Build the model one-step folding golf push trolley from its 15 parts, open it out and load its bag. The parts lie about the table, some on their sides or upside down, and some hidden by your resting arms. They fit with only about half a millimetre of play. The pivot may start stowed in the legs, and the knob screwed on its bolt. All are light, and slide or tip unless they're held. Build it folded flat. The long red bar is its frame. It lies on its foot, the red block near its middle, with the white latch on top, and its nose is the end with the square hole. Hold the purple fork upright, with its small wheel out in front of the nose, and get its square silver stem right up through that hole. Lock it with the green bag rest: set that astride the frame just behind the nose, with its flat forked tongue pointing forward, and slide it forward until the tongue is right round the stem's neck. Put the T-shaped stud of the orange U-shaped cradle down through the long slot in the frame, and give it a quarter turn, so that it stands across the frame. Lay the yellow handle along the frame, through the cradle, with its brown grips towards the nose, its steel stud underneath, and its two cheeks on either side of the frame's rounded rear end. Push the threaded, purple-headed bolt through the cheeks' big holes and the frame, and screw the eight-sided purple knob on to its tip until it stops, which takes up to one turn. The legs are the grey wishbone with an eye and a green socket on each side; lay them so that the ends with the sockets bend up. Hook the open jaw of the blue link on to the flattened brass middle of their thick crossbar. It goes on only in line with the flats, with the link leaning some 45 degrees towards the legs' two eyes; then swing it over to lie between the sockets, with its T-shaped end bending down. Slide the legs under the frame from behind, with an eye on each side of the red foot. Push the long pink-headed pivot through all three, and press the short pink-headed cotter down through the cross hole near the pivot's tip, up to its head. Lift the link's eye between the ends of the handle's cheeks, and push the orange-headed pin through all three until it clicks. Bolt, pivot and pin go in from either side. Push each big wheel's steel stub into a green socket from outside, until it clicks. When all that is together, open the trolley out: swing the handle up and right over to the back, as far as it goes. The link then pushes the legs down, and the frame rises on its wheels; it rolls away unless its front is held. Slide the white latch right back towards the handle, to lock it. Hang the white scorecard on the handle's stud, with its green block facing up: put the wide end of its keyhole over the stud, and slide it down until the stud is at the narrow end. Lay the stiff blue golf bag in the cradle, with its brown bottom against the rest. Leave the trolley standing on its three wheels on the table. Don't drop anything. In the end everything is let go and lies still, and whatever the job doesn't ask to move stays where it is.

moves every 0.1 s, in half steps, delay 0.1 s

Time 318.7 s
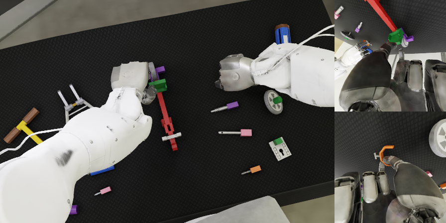C575 R550725337506591540600497490001e600620279 L490706327522595521462488592015e452606249

hold
hold
R484502484493504508500e507506498
R444504443478516526500e523516495
R402492398460528543500e537528490
R382466383449532555500e549534485
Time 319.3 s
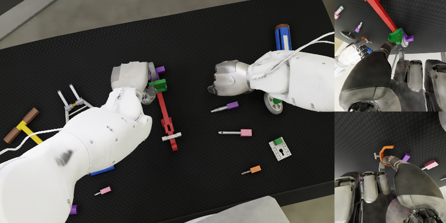C575 R537724324492597524597513478001e604622278 L490706327522595521462488592015e452606249

R385440391449530555500e551534482
R411432414456524542500e543526481
R449450451472514526500e528516486
R483480481490506509500e510506495
R499498497
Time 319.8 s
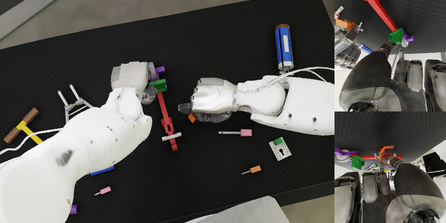C575 R518711306462593497583532453001e613628274 L490706327522595521462488592015e452606249

hold
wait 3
R495498496497500503500e501504498
R481494483488506511500e503518497
R464488471478512522500e506532494
R452480460466518531500e510548489
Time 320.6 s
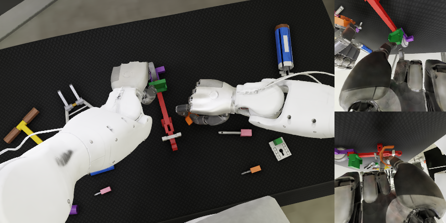C575 R513710302454588491577535447001e615633273 L490706327522595521462488592015e452606249

R447470458458524536500e515558482
R451462464452528541500e517566474
R464456477446534545500e522570467
R479454493442538546500e525568458
R499456510441542543500e527566452
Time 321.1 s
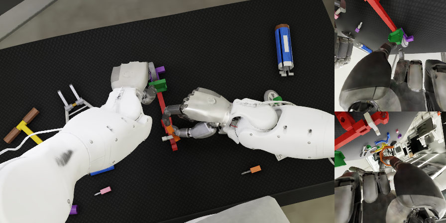C575 R502698296419553475543525413001e619649265 L490706327522595521462488592015e452606249

R519462525441544541500e530560445
R538474538442544539500e531554441
R553486544445542536500e529544440
R563496543452540530500e528534442
R567504538457538525500e527526446
